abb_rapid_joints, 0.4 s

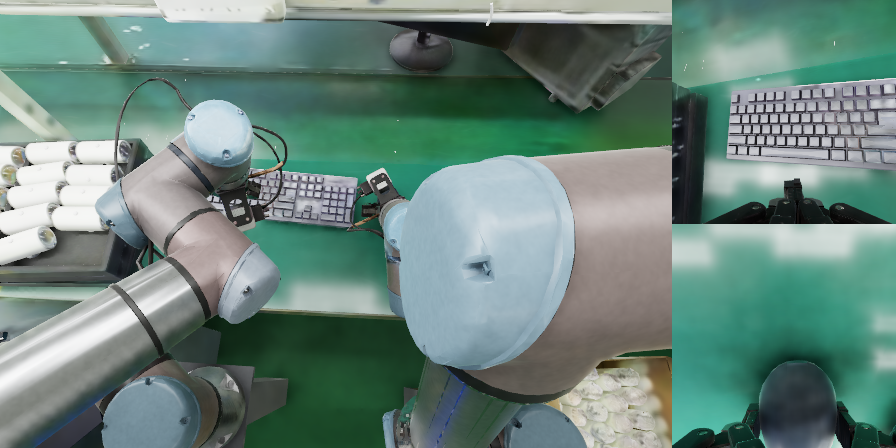R joints 98 -66 144 -201 -94 7, 459 -89 19, 55 0 -83, 0 100 0, 61. L joints 51 -108 133 -114 -67 -215, 396 256 174, 23 33 -92, -2 -94 -34, 0. Camera 78 -1 768, 40 5 -91, 6 -100 -3
T_ROB_R: MoveAbsJ [97.8,-66.3,144.4,-201.0,-93.9,7.3], vmax, fine, tool0;
T_ROB_R: g_MoveTo 60.5;
T_ROB_L: MoveAbsJ [51.2,-108.0,133.2,-114.0,-66.6,-214.7], vmax, fine, tool0;
T_ROB_L: g_MoveTo 0.1;

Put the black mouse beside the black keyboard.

T_ROB_R: MoveAbsJ [97.8,-65.8,144.5,-201.6,-93.9,7.3], vmax, fine, tool0;
T_ROB_R: g_MoveTo 87.6;
T_ROB_L: g_MoveTo 0.0;
